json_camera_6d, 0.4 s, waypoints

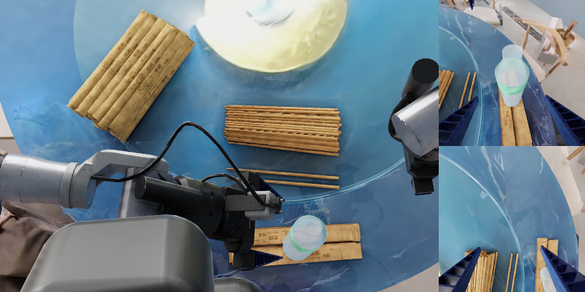R 352 20 931, 26 22 94, 7 97 -24, 91. L 108 148 917, 83 26 50, -8 93 -35, 103. Camera 1084, 0 -24 -97
{"right": {"position": [0.352, 0.020, 0.931], "rotation": [0.963, -0.129, -0.238, 0.069, 0.967, -0.244], "gripper": 0.091}, "left": {"position": [0.108, 0.148, 0.917], "rotation": [0.554, -0.246, -0.795, -0.083, 0.934, -0.347], "gripper": 0.103}}

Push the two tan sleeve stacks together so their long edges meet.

{"right": {"position": [0.352, 0.020, 0.931], "rotation": [0.963, -0.128, -0.239, 0.068, 0.968, -0.243], "gripper": 0.092}, "left": {"position": [0.078, 0.139, 0.892], "rotation": [0.551, -0.242, -0.799, -0.089, 0.935, -0.344], "gripper": 0.103}}
